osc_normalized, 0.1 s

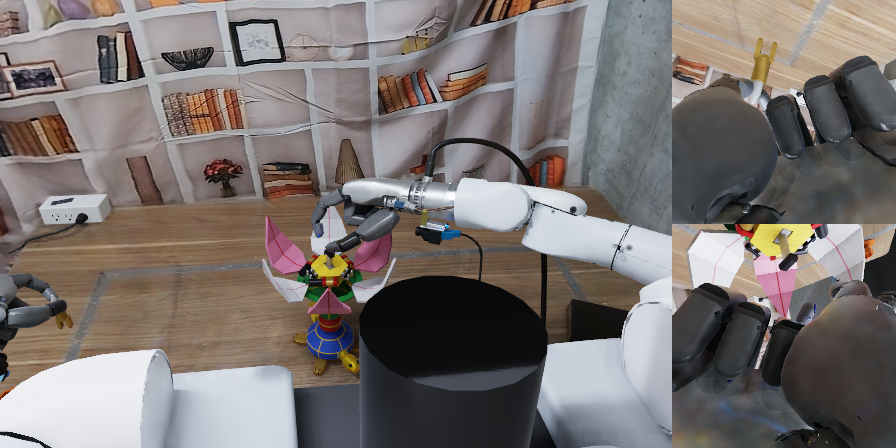R 481 21 275, -21 67 -71, -90 -42 -13, 22, tips -31 -156 226, -28 -184 226, -7 -148 128, 12 -151 122, 32 -151 116. L 447 435 220, 53 -46 -71, 62 78 -4, 7, tips -36 159 225, -37 174 226, -12 147 136, 10 150 133, 29 151 125. Camera -204 71 813, 80 -8 -59, -10 -99 0

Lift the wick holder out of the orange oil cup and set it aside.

[0.000, 0.000, 0.000, 0.000, 0.000, 0.000, 0.50, 0.000, 0.000, 0.000, 0.000, 0.000, 0.000, 0.000, 0.000, 0.000, 0.000, 0.000, 0.000, 0.000, 0.000, 0.000, 0.024, -0.071, -0.021, 0.014, 0.007, 0.049, 1.00, 0.000, 0.000, 0.000, 0.000, 0.000, 0.000, 0.000, 0.000, 0.000, 0.000, 0.000, 0.000, 0.000, 0.000, 0.000]
